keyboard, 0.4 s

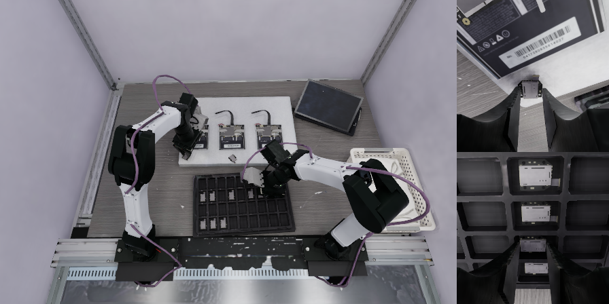R 126 940 365, -40 92 -3, -4 1 100, 28. L -184 925 525, 6 99 10, 88 -1 -47, 24. Camera 963, -2 87 50, 100 2 0

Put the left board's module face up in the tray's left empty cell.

R> w1 z15 L> r1 w1 z17
